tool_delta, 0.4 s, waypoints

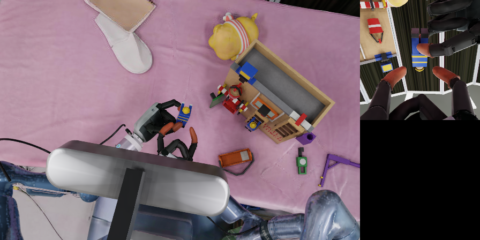R 3 835 136, 23 5 97, -97 -12 23, 43, tips 29 98 122, 23 133 140, 4 69 73, -14 77 67, -32 79 67. L 5 872 166, 91 -41 -10, 23 29 93, 22, tips -18 96 114, -2 117 148, 7 71 81, 25 77 72, 45 80 77. Camera 1111, 0 98 18, 100 0 0

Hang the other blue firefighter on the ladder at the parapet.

R500500533501500501506i500500500l500500500 L499500501500500500478t500500500i500499500r500500500
